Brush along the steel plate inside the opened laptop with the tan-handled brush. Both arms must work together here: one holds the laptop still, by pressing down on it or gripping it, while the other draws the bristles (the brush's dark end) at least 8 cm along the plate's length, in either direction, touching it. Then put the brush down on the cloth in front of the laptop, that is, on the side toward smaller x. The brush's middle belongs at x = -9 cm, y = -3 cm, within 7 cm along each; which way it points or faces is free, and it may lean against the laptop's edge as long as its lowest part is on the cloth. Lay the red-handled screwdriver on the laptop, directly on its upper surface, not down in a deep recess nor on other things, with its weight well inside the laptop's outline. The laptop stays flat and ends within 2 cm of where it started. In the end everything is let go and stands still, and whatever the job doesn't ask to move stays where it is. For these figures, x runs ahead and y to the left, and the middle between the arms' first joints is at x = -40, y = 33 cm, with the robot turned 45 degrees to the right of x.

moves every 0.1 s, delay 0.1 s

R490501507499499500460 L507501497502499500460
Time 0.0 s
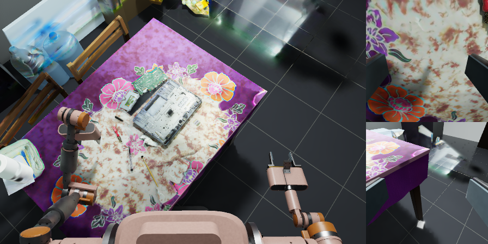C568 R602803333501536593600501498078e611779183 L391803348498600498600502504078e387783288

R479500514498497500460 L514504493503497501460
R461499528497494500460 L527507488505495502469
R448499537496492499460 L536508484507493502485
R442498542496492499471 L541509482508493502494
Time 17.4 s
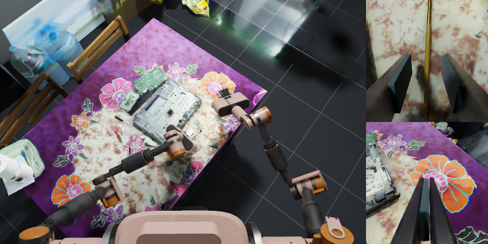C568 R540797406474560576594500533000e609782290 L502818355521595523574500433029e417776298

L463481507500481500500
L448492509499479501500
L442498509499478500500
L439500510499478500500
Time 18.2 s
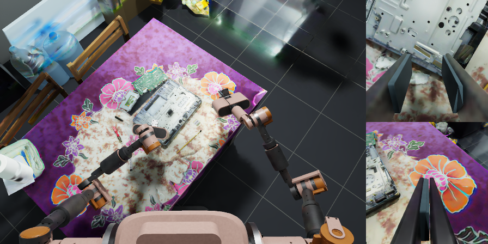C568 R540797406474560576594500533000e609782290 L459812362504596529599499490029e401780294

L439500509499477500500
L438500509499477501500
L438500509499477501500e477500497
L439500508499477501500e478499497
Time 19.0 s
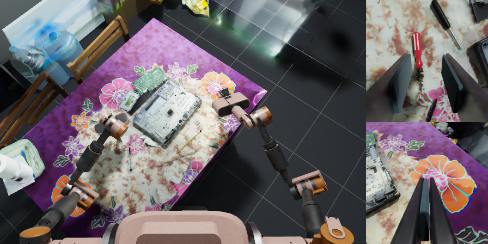C568 R540797406474560576594500533000e609782290 L415812369488596523588500547029e387781291

L495500500
hold
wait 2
L500507500
L500514500
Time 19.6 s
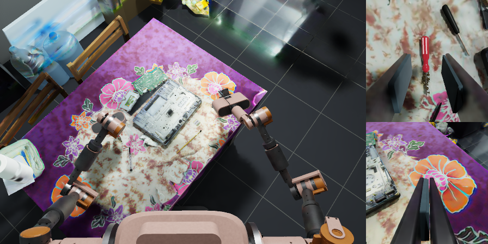C568 R540797406474560576594500533000e609782290 L414813369487597523588500548029e386781290

L500524500500501500500
L499531500
L499528499
L499522499
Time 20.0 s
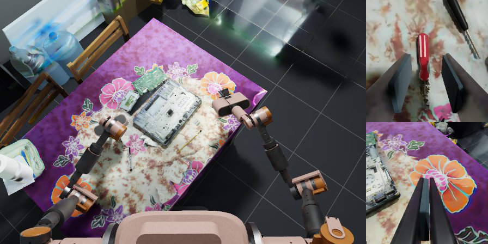C568 R540797406474560576594500533000e609782290 L414823369488597522588500548029e385783287

L499514499
L500509499
L500504500
hold
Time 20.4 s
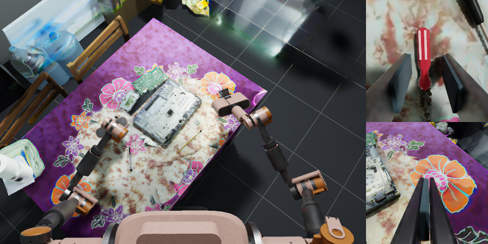C568 R540797406474560576594500533000e609782290 L414827369488597522588500548029e385784286

hold
hold
L500501500500501500470
L500502500500501500470
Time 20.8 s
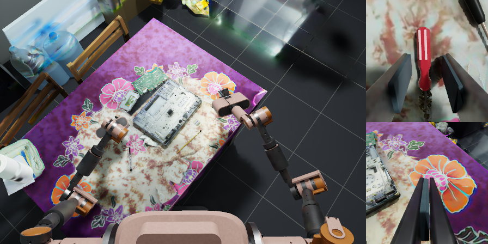C568 R540797406474560576594500533000e609782290 L414827369488597523588500548011e385784286

L500501500500500500489
L500500500500500500490
L500501500500500500490
L500501500500500500490
L500492500
L500484500500501500490
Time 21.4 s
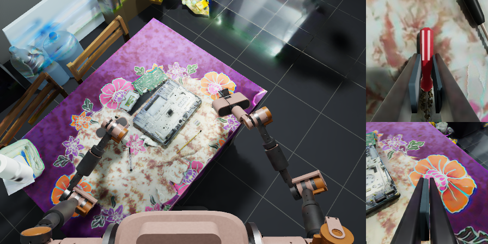C568 R540797406474560576594500533000e609782290 L414827369487597522588500547010e384783286

L503470501500506500490
L506459502501510500490
L523467507501517500490
L540480511500523500490
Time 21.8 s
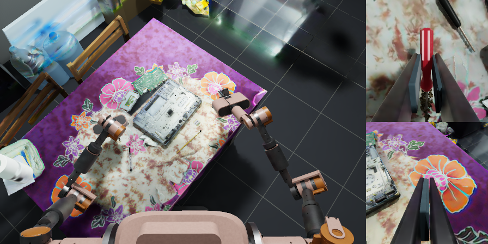C568 R540797406474560576594500533000e609782290 L417814369490597524594501533010e385780291

L554491513500527500490
L560496515500529499490
L563498515500529499490
L563497515500529500490
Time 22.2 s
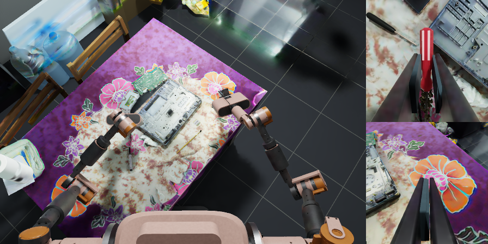C568 R540797406474560576594500533000e609782290 L443812376503597525599501487010e392773301

L563497515500529500490
L562497515500529499490
L553504513500526499490
L545509511500522500490
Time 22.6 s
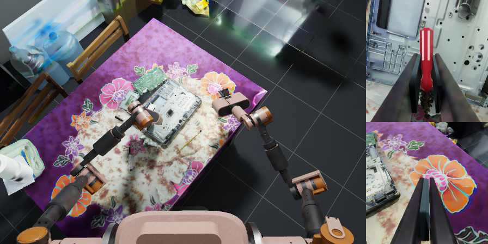C568 R540797406474560576594500533000e609782290 L465812381512597523587500452010e399767308

L525518506500514500490
L510523502500508500490e498496503
L501517500500503500490e494497502
L498510499
